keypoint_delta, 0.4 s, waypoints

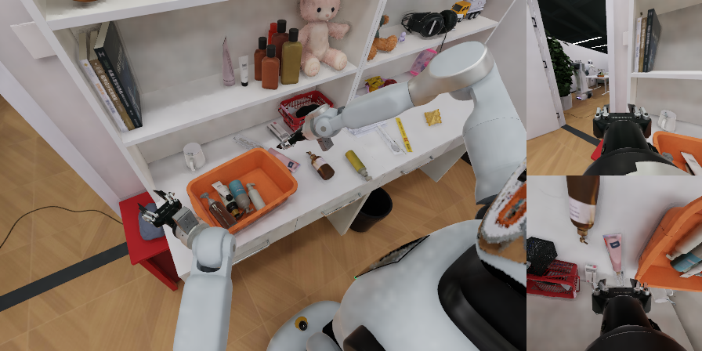R 89 760 768, -45 77 45, -69 2 -72, 72. L -352 630 401, -78 18 60, 61 0 80, 56. Camera 895, 0 79 61, 100 0 0

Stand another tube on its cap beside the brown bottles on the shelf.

R517552514489516482503510459 L500500500503500504497500496
